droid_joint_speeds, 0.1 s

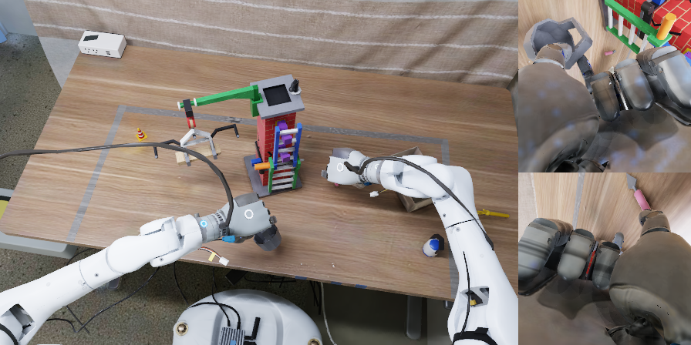R joints -16 -54 -37 -87 -89 59 -6, 597 -222 100, 52 -20 -83, -37 -93 -1, 32, tips -50 -142 234, -48 -182 234, -20 -143 134, 1 -143 131, 21 -149 124. L joints 44 54 40 -136 63 -8 -30, 409 -19 142, 39 -1 -92, 66 -70 29, 10, tips -61 155 216, -61 174 217, -32 149 122, -11 151 120, 9 156 112. Camera 32 -62 1116, 47 6 -88, 12 -99 0

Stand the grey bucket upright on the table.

[0.00, 0.00, 0.00, 0.00, 0.00, 0.00, 0.00, 0.67, 0.000, 0.000, 0.000, 0.000, 0.000, 0.000, 0.000, 0.000, 0.000, 0.000, 0.000, 0.000, 0.000, 0.000, 0.000, -0.35, -0.46, 0.52, 0.00, 0.78, -0.20, -0.55, 1.00, 0.000, 0.000, 0.000, 0.000, 0.000, 0.000, 0.000, 0.000, 0.000, 0.000, 0.000, 0.000, 0.000, 0.000, 0.000]
